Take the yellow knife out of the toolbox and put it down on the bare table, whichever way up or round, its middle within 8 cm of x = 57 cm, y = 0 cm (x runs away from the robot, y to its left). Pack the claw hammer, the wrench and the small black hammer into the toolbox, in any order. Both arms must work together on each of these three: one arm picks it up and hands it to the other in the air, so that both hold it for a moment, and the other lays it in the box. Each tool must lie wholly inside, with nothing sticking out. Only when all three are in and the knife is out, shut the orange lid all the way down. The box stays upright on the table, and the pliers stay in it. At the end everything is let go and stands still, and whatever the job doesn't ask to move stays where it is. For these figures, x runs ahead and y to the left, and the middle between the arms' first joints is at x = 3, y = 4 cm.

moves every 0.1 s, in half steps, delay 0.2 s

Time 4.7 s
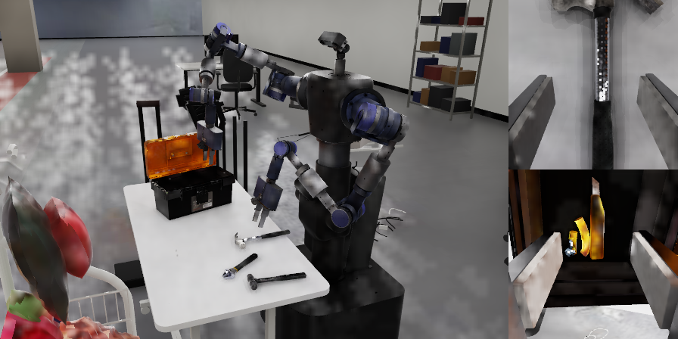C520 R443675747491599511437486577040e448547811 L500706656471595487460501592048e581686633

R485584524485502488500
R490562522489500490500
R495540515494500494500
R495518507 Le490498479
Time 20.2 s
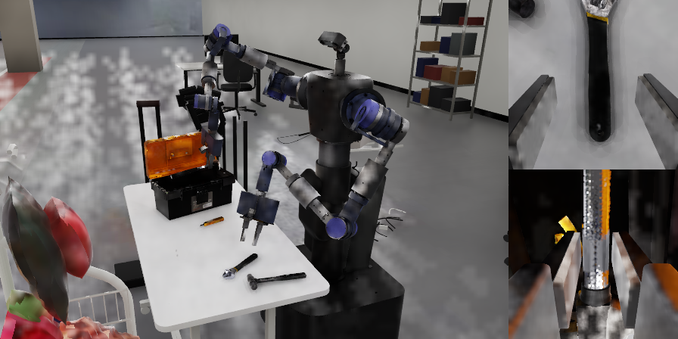C520 R444680754487598513451482585018e448546809 L492704613476591466420501559046e570680598

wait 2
R497514501498500499490 L499512502
R496528505496500499490 L501524504
R495556507491502495490 L503548510
R495578509488502493490 L502570511
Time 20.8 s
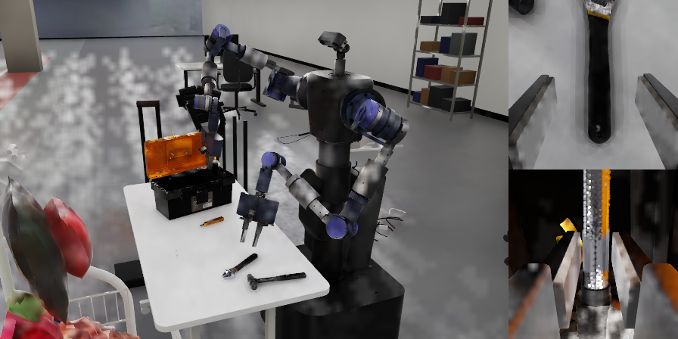C520 R444683753487599511451484586018e447549810 L492707614476591466419501559046e572681599

R497580509486500493490 L504566508
R497576508483500489490 L503554503e531512509
R498562506488500491490 L500536500e522510510
R501548504493502495490 L502524501
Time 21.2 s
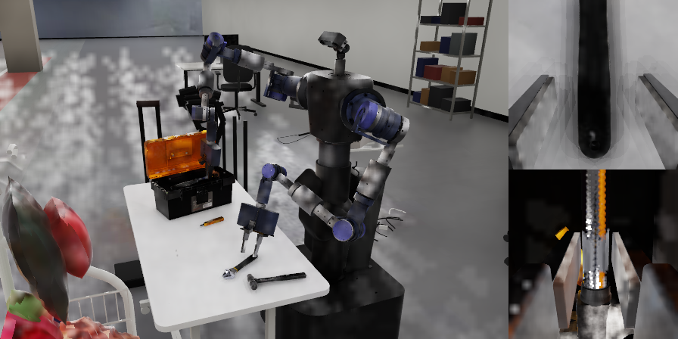C520 R443700755494600501451496587018e442558814 L492720615476591465419501558046e577683599

R502536501 L503510499500500500460
R501530503 L500502500500500500460
R500516500500500500514 L500500500500500500472
R501502498500498500512 L500500500500500500476
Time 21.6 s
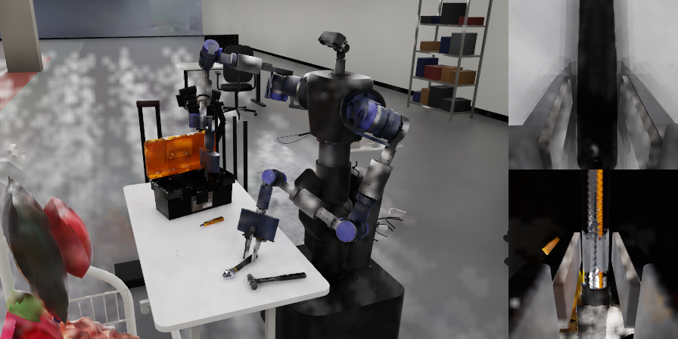C520 R443707755496600497452501588018e439564817 L492723616476591466419501559025e579684600

L500500500500500500476
L500500500500500500476
hold
hold
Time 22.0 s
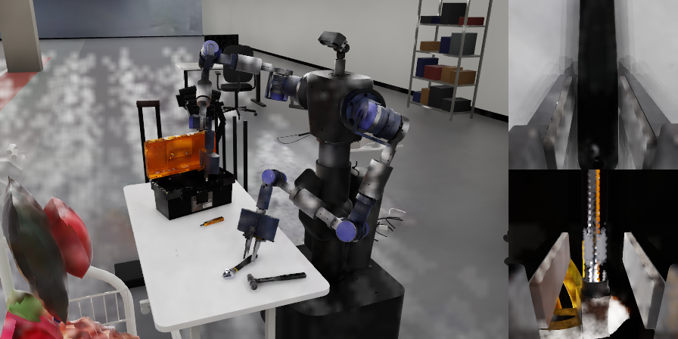C520 R442708755496600497452501588031e439565817 L492723616476591466419501559025e579684600

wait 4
R500486500 L500484500
R500474500 L500470500
R501452498506498502500 L499440504500504500490
R503432497510494502500 L500414506501508498490
R505422487519488505500 L496426518501524492490
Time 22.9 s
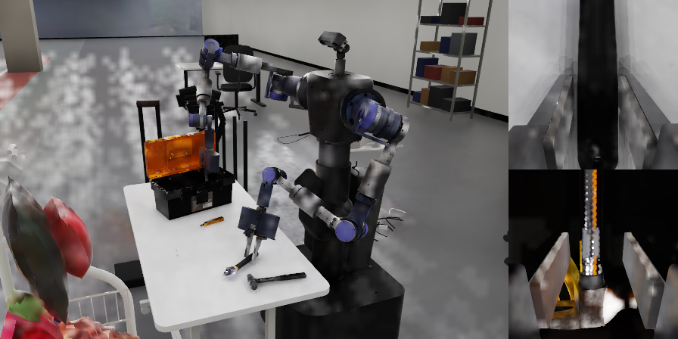C520 R442704756495600499451499587031e440562816 L493719616477591466419502559025e578683600

R509418480528484506500 L494442530502540488490
R517414466519488507518 L495458538506554483490e464486500
R522412457509494505518 L495472543506562479490e465484502
R534434448499486502500 L496476547506562479490
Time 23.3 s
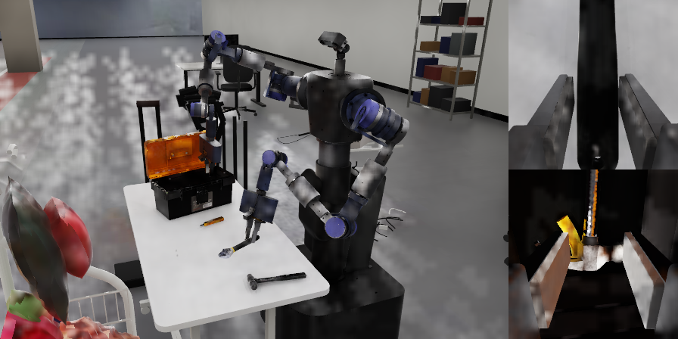C520 R444687753492599513444485581037e445553809 L493705621477593473436506577025e568680600

R546460438494478500500 L494474547507562481490
R563472425490468498500 L494474545507562481490
R576478413486460497500 L496476545506562479490
R582478409484460496500 L494476545506564479490
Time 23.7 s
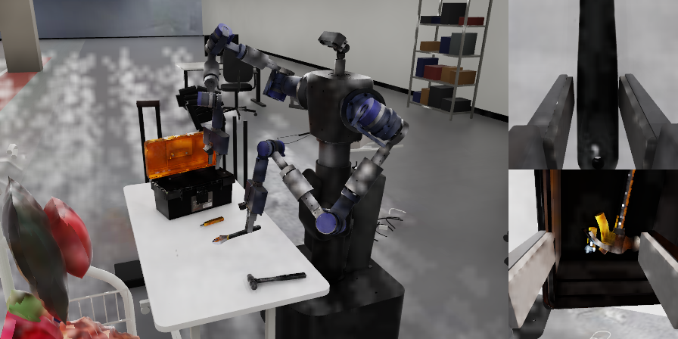C520 R455674739489599509431486571049e451546801 L492699632484598490488508599026e558674599

R580478408484460496500 L494474545505564481490
R580478408484458496500 L494472547507564486490e458474515
R581480410484458496500 L494472547512564491490e467478514
R577484405486466497500 L496474547515562499490
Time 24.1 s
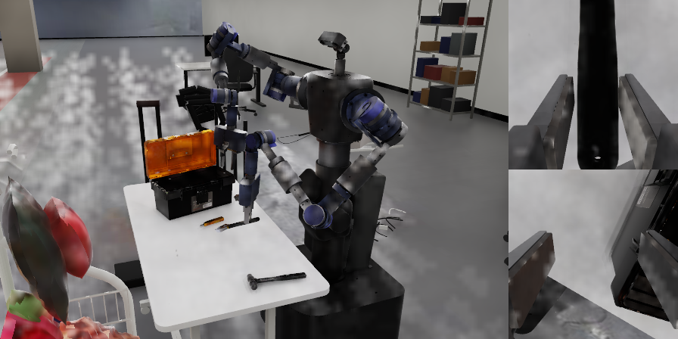C520 R469670721491599496414494551049e454545794 L491694640495600499532503595026e549668599

R572492401490474498500 L496476547517564506490
R559500407494484500500 L496476545518564509490
R546506415498492499500 L494476545520562509490
R531506439 L496476547520562509490
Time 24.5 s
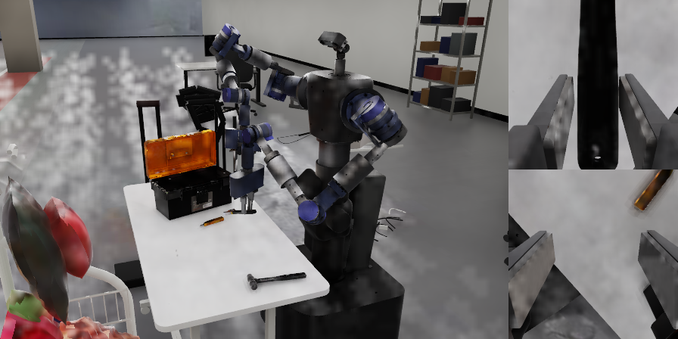C520 R485667700495599485404499529049e458547783 L490689651498599512574493567025e544665599

R519506464 L496476545520562509490
R508502484 L496474545521564508490
R503500497 L496474545521562508490
L496478541518556509490e483488513
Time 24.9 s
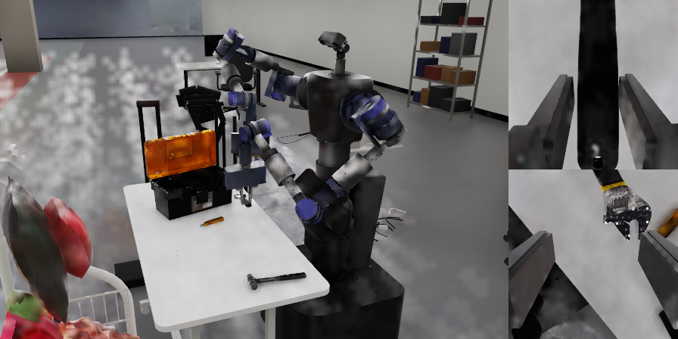C520 R491668688495599484404499527049e462551772 L489683663503595531598492516025e541661597

L497480537516552508490e481488517
L499484527511534504490
L498490516508518503490
L499496508504510501490
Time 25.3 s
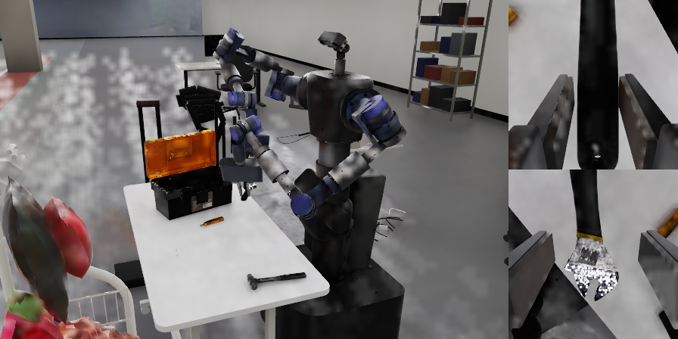C520 R491668688495599484404499527049e462551772 L488679670511591540598498479026e538658599

hold
hold
hold
hold
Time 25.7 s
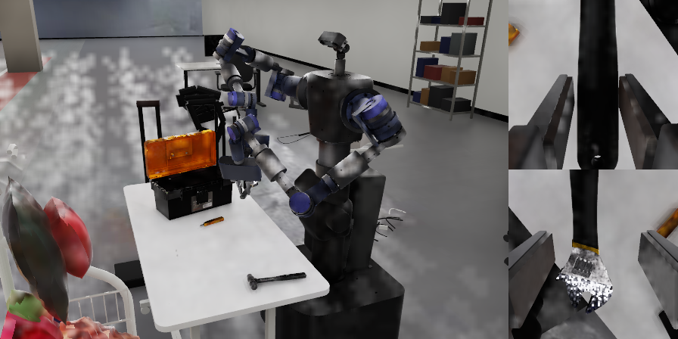C520 R491668688495599484404499527049e462552772 L488679671512591541597499475026e537657599

R503514497
R506526494
R508542490
R507556486
R505546491
R502532494
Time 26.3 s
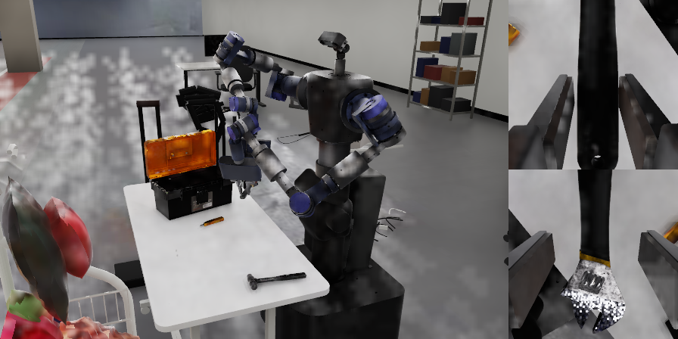C520 R493676686495599484403500526049e463556768 L488678671512591541597499475026e537657599

R499516497498500499460e492518499
R502504501498500499460e492510505
R500500500500500500470
R500500500500500500477
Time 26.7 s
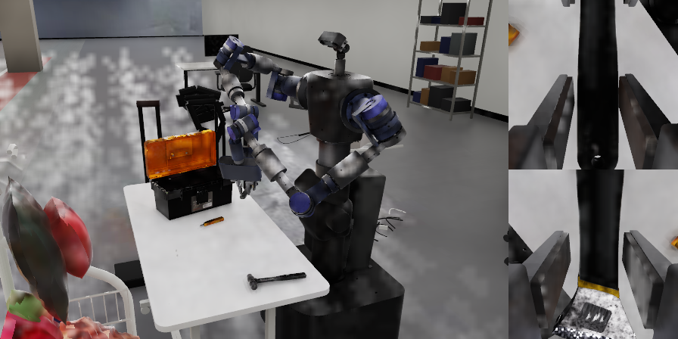C520 R493681685495598484404499526024e463560766 L488679671512591541597499474026e537657599

R500500500500498500477
R500500500500498500477
hold
hold
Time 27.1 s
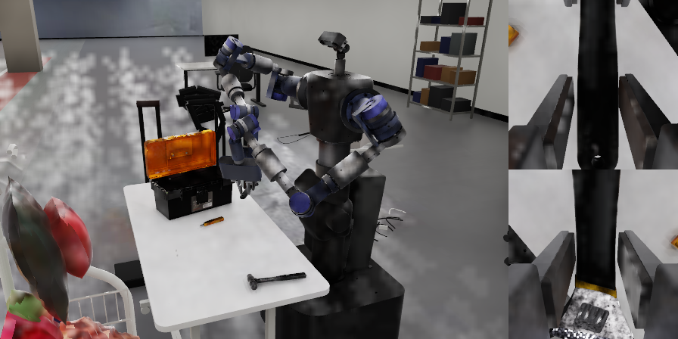C520 R493681686495599484404499526024e462560766 L488678671512591541597499474026e537657599

hold
hold
L500500500500500500521
L500500500500500500521
L500500500500500500513
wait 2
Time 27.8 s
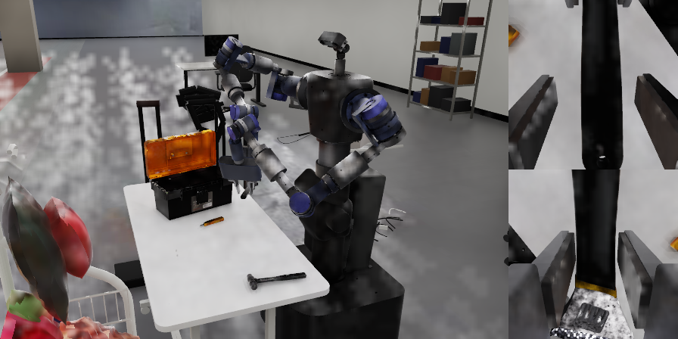C520 R493681685495598484403499525024e462560766 L488678671512591541597499474045e536657599

hold
R497500501 L498486493
R495500502500502500490 L496474488
R478498513502508501490 L496458477500496500500
R461496524504510501490 L495446466498494499500
R434496542504516501490 L504472455495482496500
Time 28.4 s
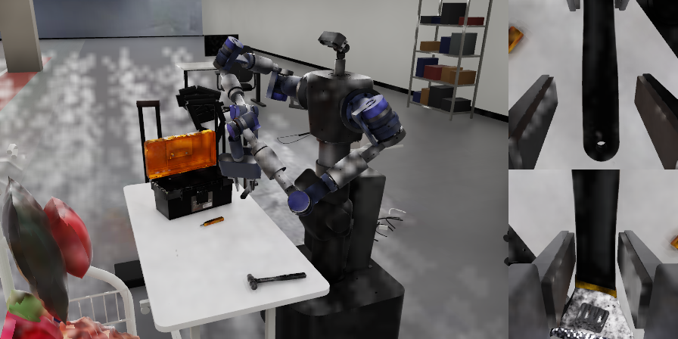C520 R492681686495599484404499526024e462560767 L488674669512590541597499474045e535656599

R412494555505524504490 L512500449494470494500
R399492561507526505490 L524524434491458490500
R396490564507526505490 L531536422490446488500
R394492568507528505490 L534544412488440487500
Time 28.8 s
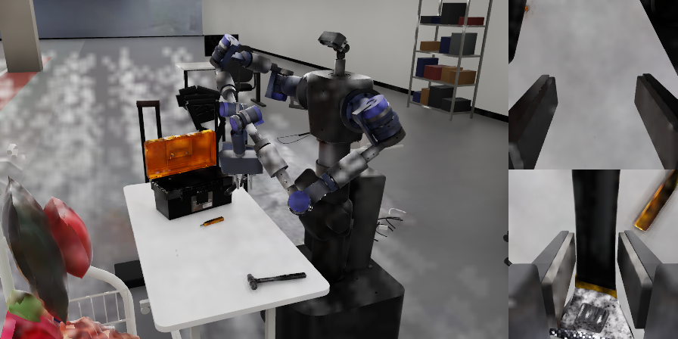C520 R474680697490599489409496541024e456557776 L489670657507592539600494497045e538656592

R394492568505528504490 L535546409486438486500
R401494575505528504490 L538546407486438486500e563542478
R407498581507528505490 L535544409486438486500e563540485
R418504591507528505490 L535544409486436484500
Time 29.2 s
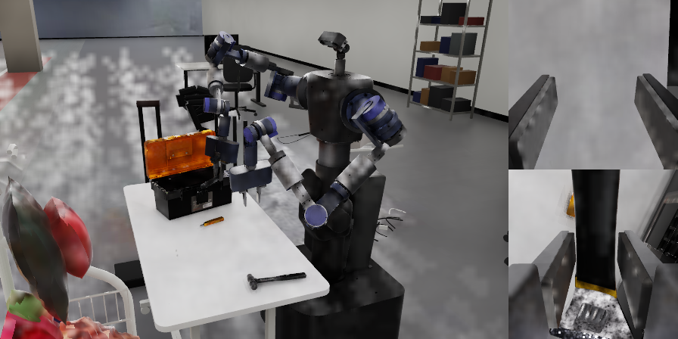C520 R453678712486599496420491559024e451554788 L497680637500595530588486545045e551664585

R427508601507528505490 L537544409486438484500
R441508591507524505490 L537544409486438486500
R452508578505520504490 L537544409486438486500
R468506554504514501490e488504538 L537544409486438486500
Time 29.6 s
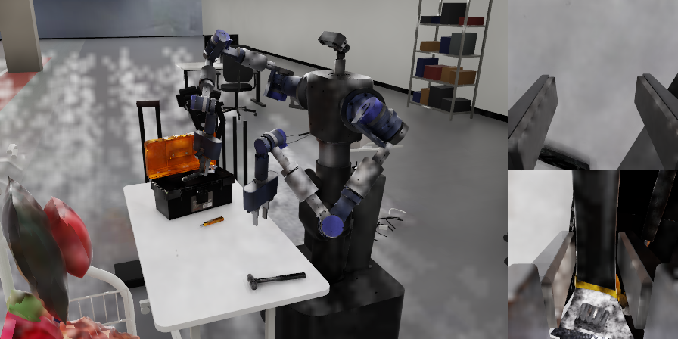C520 R436680733482598505434484574024e447553799 L504689618498598519555485582045e564671580

R480502533502510501490e490506526 L537544409486438486500e550522497
R492500516 L537544409486438484500e546520502
R499500504 L537542411488438485500
L531536426489448490500
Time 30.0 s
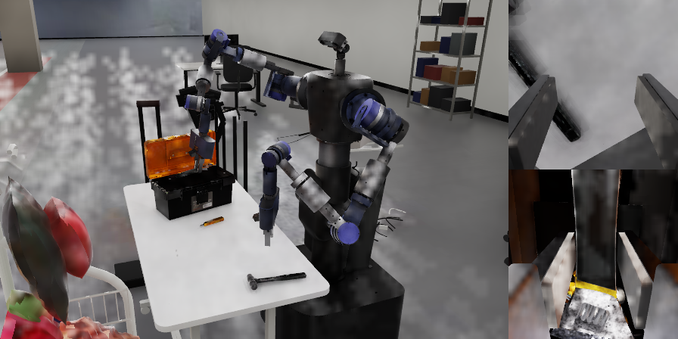C520 R432681741482598508440482578024e446553805 L512698598503600508509491599045e575674577

L526530439491458490500
L519520460494472494500
L511512476495484496500
L504506489499494497500
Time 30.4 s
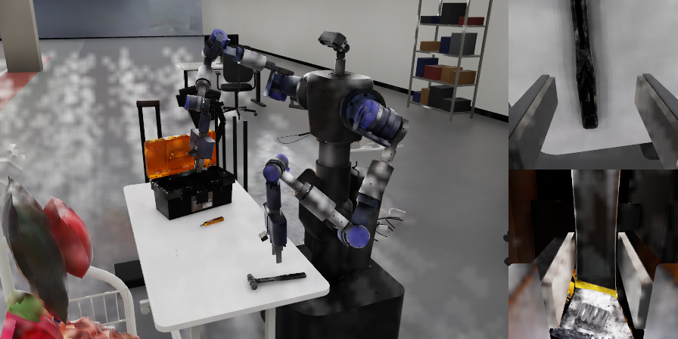C520 R432680741482598508440482578024e446553805 L518704585508600503476499597045e581676577

hold
hold
hold
hold
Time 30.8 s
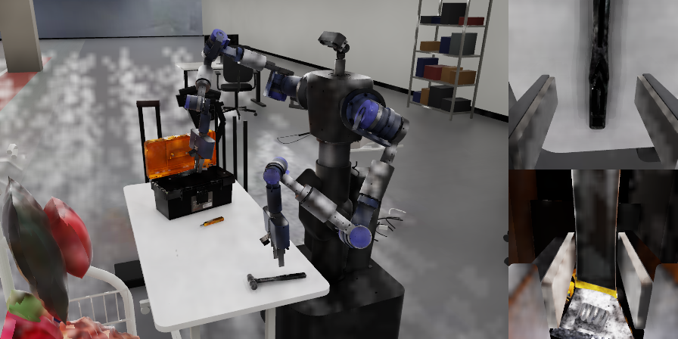C520 R432680741482598508440482578024e445554806 L518705584509600503473500596045e584677576

R501514498497498497490 L513508505
R501528496493498495490 L526518510
R506556496484500490490 L547536517498502499500
R506580494480500484490 L564550523498504499500
R506584496484500486490 L543562516
R505582498485500488490 L519570507
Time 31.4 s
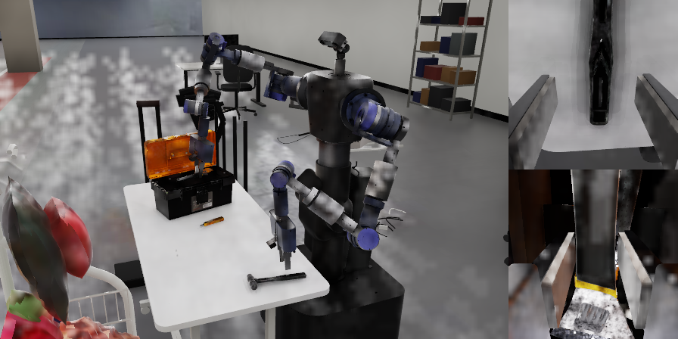C520 R433691739489599498439495579024e442560810 L528712586509600501475501597045e592679577

R503568499490500492490 L510552502e530510517
R500552500 L504534499e515508516
R503538499 L502518501501500498460
R502532501 L502504501501500498460
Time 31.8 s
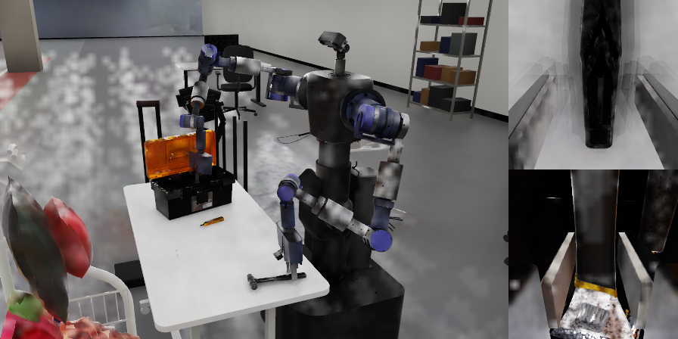C520 R433706739495599491440504580024e438571814 L530723587509600501474501597045e600681580

R500518500498500499514 L500500500500500500473
R500506500498500499512 L500500500500500500478
R500500500500500500506 L500500500500500500478
L500500500500500500478
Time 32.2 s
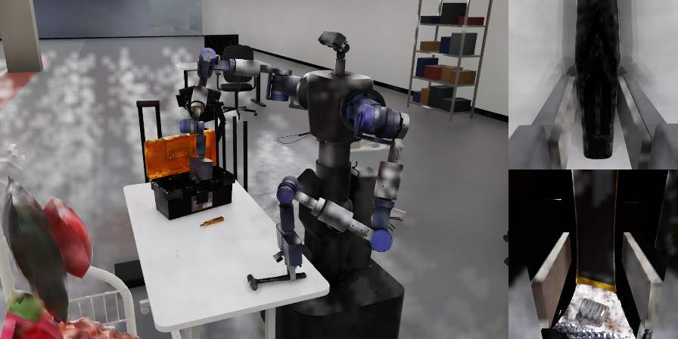C520 R434710739495599490439505579034e437575813 L530724587509600502475501597023e601682580

hold
hold
R500486500 L496486499
R500470500 L492472497
R497446501504502501500 L484444496500502500490
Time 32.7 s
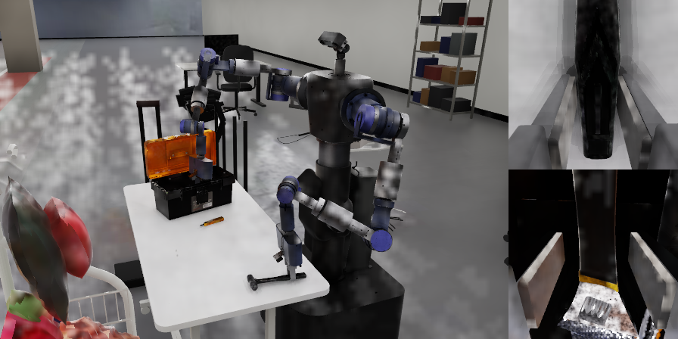C520 R433709739495599490439505579037e438573813 L531723587510599502475501597023e599681580

R497430503510502502500 L478418496500504500490
R494424506525504503500 L469422514499516502490
R492424510537508505500 L467434533499528502490
R498416495527504508511 L464452559500544500490
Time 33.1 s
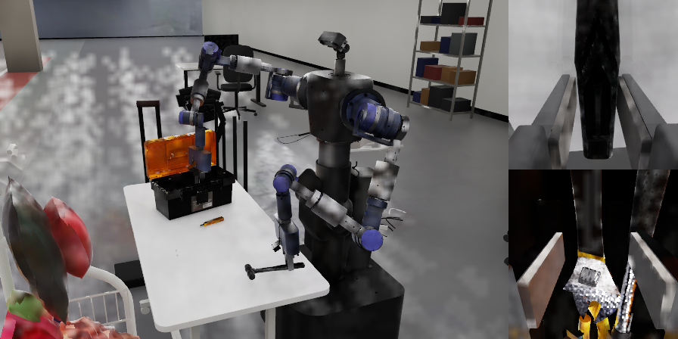C520 R432696741494600501441496581037e440565811 L527709588511599501480501598023e589679580

R503408486514500507511 L458466580502556501490
R522428476502490505500 L457468589502562501490
R543452471494482504500 L458468593500564500490
R570466459483472507500 L455466594499564502490
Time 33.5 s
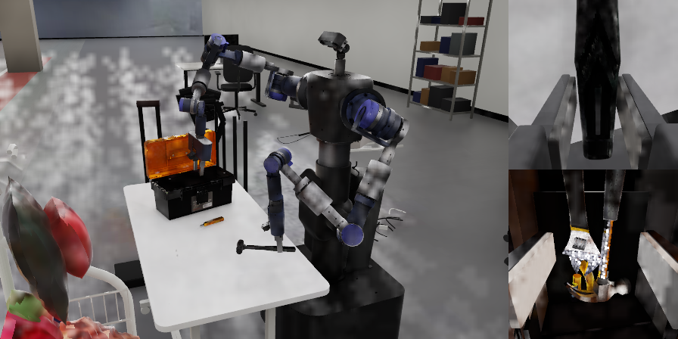C520 R433678738489598513441483579048e446555802 L518700604510599498520500598023e573676583

R591474448475464506500 L456466597499566502490
R603474444473458505500 L457466595500566500490
R608472442470456506500 L455468594500566500490
R612472438470454506500 L455468594500564500490
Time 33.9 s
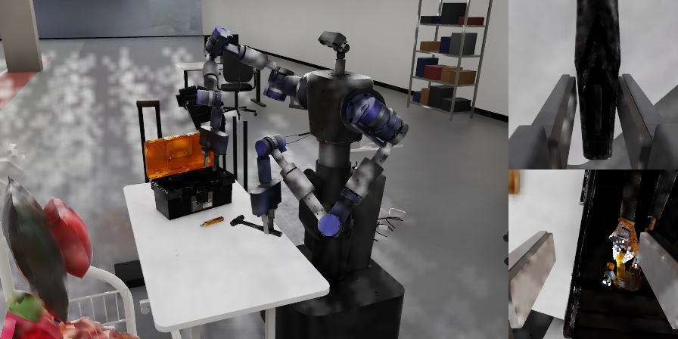C520 R450673729485599497425490566048e449548803 L510694621508600494560500580023e558671589

R613474441472454507500 L457466595500564500490
R609480435475460506500 L455466594500566500490
R607484428480466503500 L456466597502566501490
R591494425487478502500 L455466594501562503490
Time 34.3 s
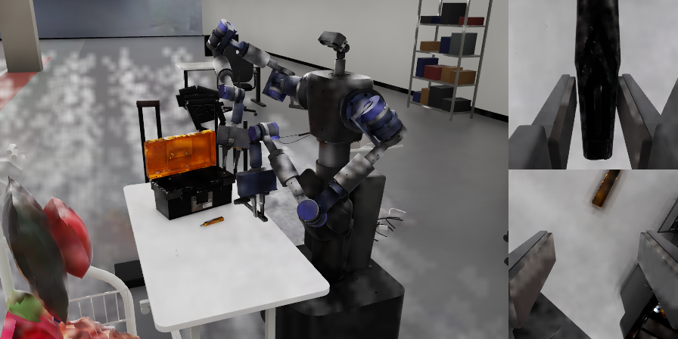C520 R476667714487594467407499536048e453542800 L499687644505599491594499535023e541661600

R574504425493490502500 L458468591499560502490
R550506446 L466472577500552500490
R529506466 L470478564500544500490
R516502485 L481484542500528500490
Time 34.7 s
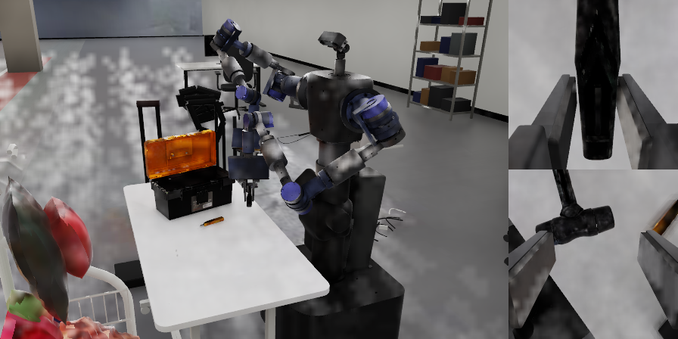C520 R493667698490591459403500525048e458542788 L491681664500600491599499489023e529651609

R503502497 L489490524500516500490
L496496511500508500490
hold
hold
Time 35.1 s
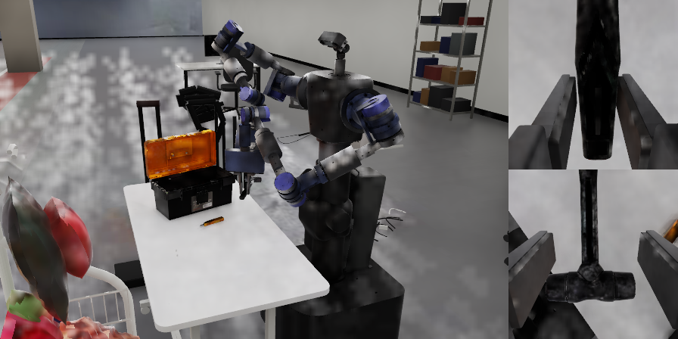C520 R493667697489591459404500526048e460543784 L488678670499600491597499475023e525646613

hold
R500512494500500500489
R502522488500498500489
R501538479
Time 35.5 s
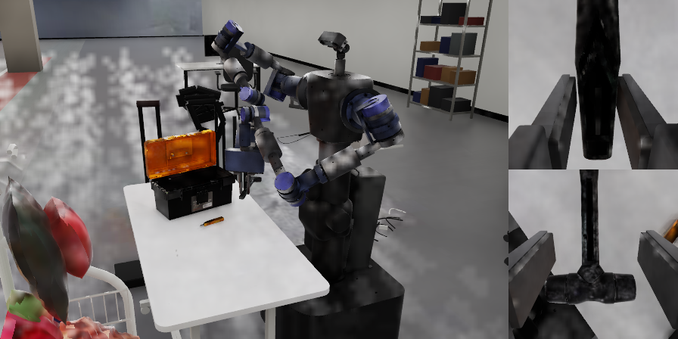C520 R494667696489591459403500526045e460543784 L488678670499600491597499475023e525646613

R501552473500498500500
R501544481
R500530489
R498514493500500500462
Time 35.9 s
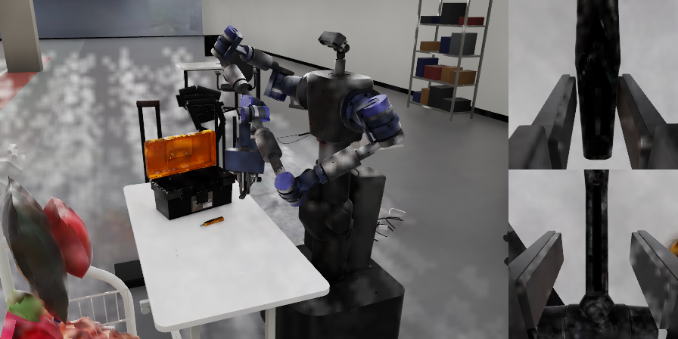C520 R494676692490591459403500525039e460549778 L488678670499600491597499475023e525646613

R501504498500500500462
R500500500500500500481
R500498500500500500485
R500500500500500500486
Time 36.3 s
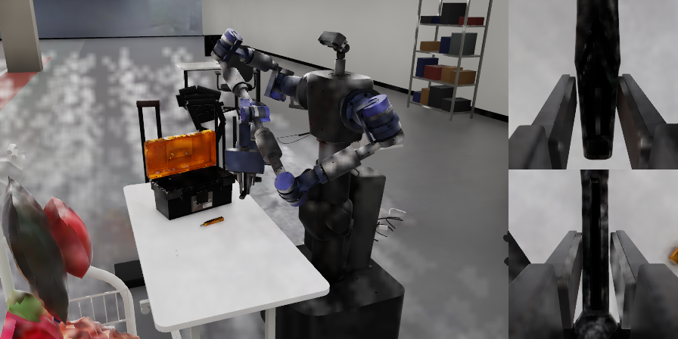C520 R493678691489591459403500526015e459551776 L488678670499600491597498474023e525646613

R500500500500498500486
hold
hold
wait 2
L500500500500500500524
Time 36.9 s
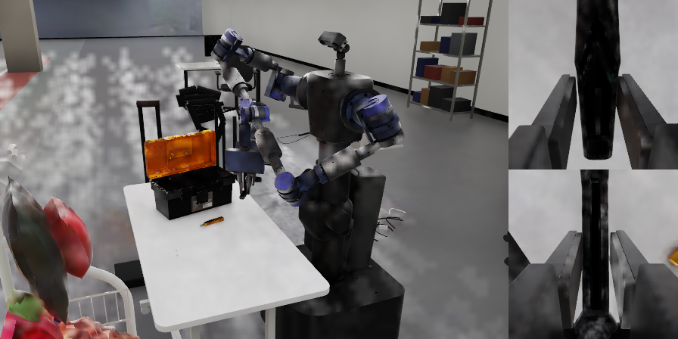C520 R493678691489591459403500525015e459551776 L488679670499600491597498475023e525646613

L500500500500500500524
L500500500500500500515
hold
hold
hold
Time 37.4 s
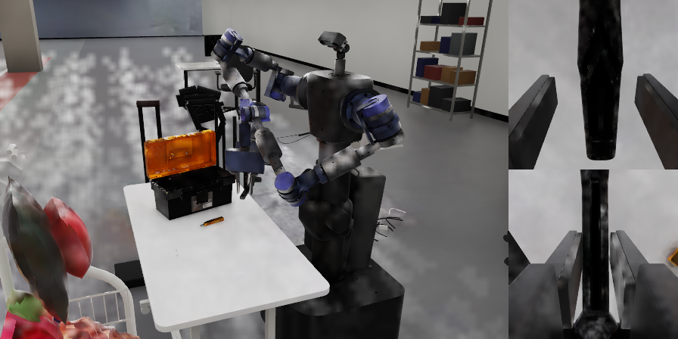C520 R493678691490591459403500524015e459551776 L488679670499600491597498475046e525645614

R497500501 L500486500
R495500502500502500490 L499474502
R479500510501508503490 L500454500
R465500519503510503490 L499438496
R438498535506516502490 L492460469
R415496548505524504490 L488486445
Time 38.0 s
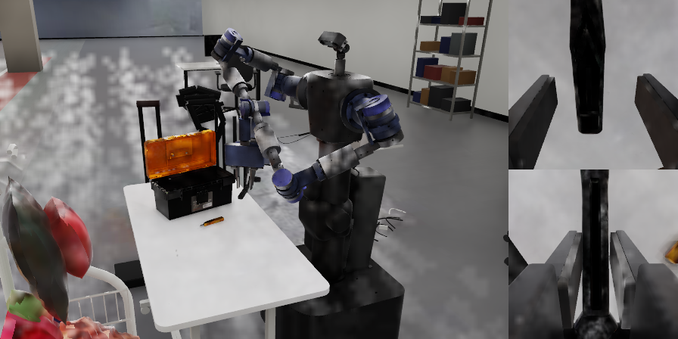C520 R491678692488591460404499527015e459551777 L488671670499600491597498474046e523643614

R402496554505528504490 L485504424
R396498558507528505490 L483514413
R395498562509530505490 L488512434
R396496562507530505490 L493508459
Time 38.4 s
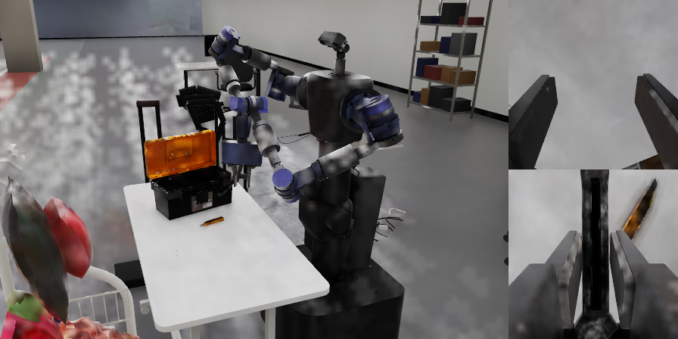C520 R470678704478592468411494545015e455548786 L484668655499600491597499474046e523641606

R404500571507530505490 L498504482
R407502579507530505490 L499500496
R421506588507528505490
R430510598507528505490
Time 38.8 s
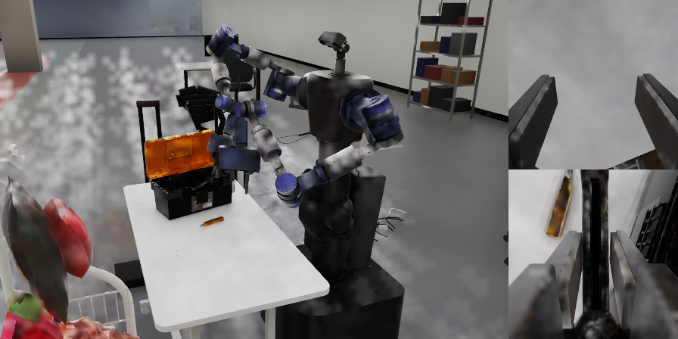C520 R449678719468593480424488564015e452546796 L483669649499600491597499475046e525641600

R445508588505524504490e484502550
R456508575506520502490e485506546
R470506553504512501490
R482504532502508501490
